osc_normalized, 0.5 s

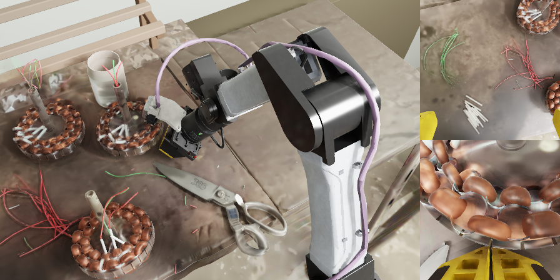R 406 -89 8, 32 58 -75, 86 -52 -3, 2. L 276 291 307, 48 -2 -88, -2 -100 1, 94. Camera -125 2 702, 58 -21 -78, -33 -94 1

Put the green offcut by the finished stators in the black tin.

[0.125, -0.248, 0.281, -0.121, 0.132, -0.233, 1.00, 0.000, 0.000, 0.000, 0.000, 0.000, 0.000, -1.00]
